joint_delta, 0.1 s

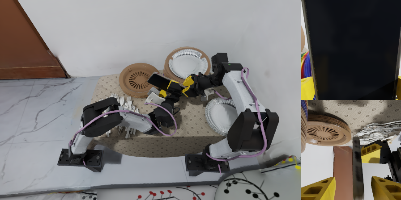R joints 2 85 74 -64 -47 111, 294 -181 539, 16 74 -65, -98 21 -1, 40. L joints -72 121 70 63 -71 -56, 297 -100 537, 100 -1 6, -6 -39 92, 86. Camera -172 -28 1167, 53 1 -85, 4 -100 1

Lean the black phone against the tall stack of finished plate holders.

R501500500491500501500 L500500500500500500480
